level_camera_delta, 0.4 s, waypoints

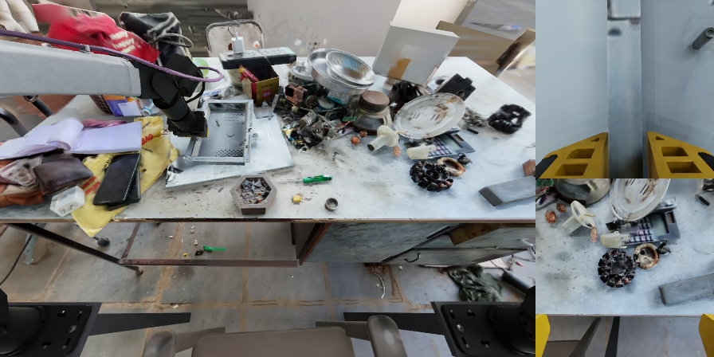R 475 129 257, -1 86 51, 100 0 1, 93. L -220 406 457, 1 91 42, 100 0 0, 20. Camera 440, 0 82 58, 100 0 0

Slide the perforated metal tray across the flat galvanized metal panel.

R500500500 L492498490497498501480
